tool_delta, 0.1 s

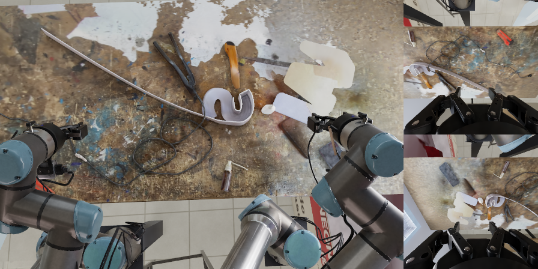R 343 917 230, -1 88 48, -100 0 -3, 79. L -366 933 205, -1 90 44, -100 0 -3, 77. Camera 1333, 0 98 19, 100 0 0

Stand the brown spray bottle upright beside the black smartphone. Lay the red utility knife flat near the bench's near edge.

R548556549500522506478 L553557540495509478490
